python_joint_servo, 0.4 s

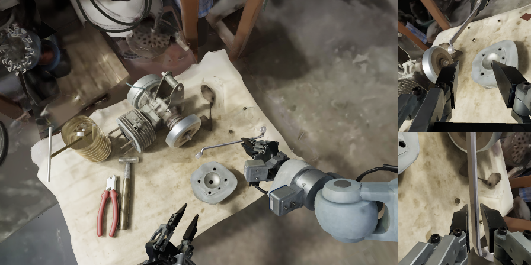R joints 31 58 -88 92 57 -41 16, 680 -79 113, 75 12 -65, 66 -23 72, 15. L joints 42 -47 -14 -97 -6 5 52, 579 127 173, 54 -74 -40, -80 -30 -52, 37. Camera 551 120 767, 30 -15 -94, -44 -90 0
right.servo_j([0.541, 1.019, -1.534, 1.609, 0.989, -0.713, 0.271])
right.gripper.move(0.015)
left.servo_j([0.737, -0.823, -0.244, -1.688, -0.096, 0.093, 0.904])
left.gripper.move(0.037)

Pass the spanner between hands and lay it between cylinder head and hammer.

right.servo_j([0.520, 1.164, -1.639, 1.839, 1.447, -0.726, 1.057])
right.gripper.move(0.000)
left.servo_j([0.279, -0.958, 0.042, -1.369, 0.038, -0.196, 1.279])
left.gripper.move(0.036)
